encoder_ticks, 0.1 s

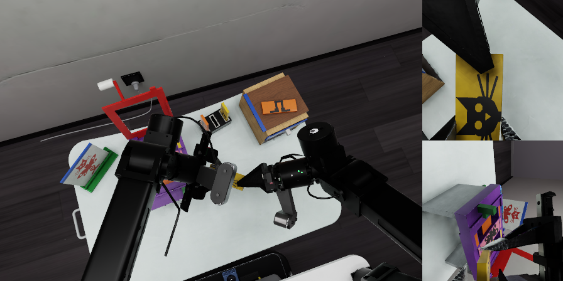R joints 13 89 52 -15 -55 -138, 320 -93 204, 16 87 -46, 9 45 89, 23. L joints -31 130 122 -70 44 99, 355 -51 189, -30 -65 -70, -77 59 -23, 34. Camera 303 -3 807, 21 -9 -97, -34 -94 1
2196,3065,2641,1882,1419,474,23,1693,3525,3434,1255,2543,3171,34

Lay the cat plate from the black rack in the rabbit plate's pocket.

2146,3046,2664,1778,1405,412,24,1693,3525,3435,1253,2543,3171,22
